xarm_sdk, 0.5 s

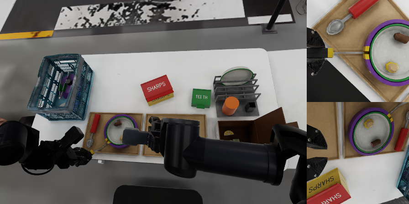R 370 -73 124, 49 34 -80, 87 -16 47, 15. L 254 227 52, 12 -16 -98, -74 -67 2, 20. Camera 143 -205 858, 41 16 -90, 4 -99 -16
right.set_servo_cartesian([370.3, -72.6, 124.4, 149.7, -22.3, 91.9])
right.set_gripper_position(136)
left.set_servo_cartesian([254.3, 227.0, 52.2, 179.0, -11.5, -47.6])
left.set_gripper_position(175)

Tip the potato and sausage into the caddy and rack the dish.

right.set_servo_cartesian([349.1, -23.0, 118.9, 156.6, -24.1, 89.3])
right.set_gripper_position(131)
left.set_servo_cartesian([264.8, 216.8, 51.0, 179.1, -11.5, -47.6])
left.set_gripper_position(0)
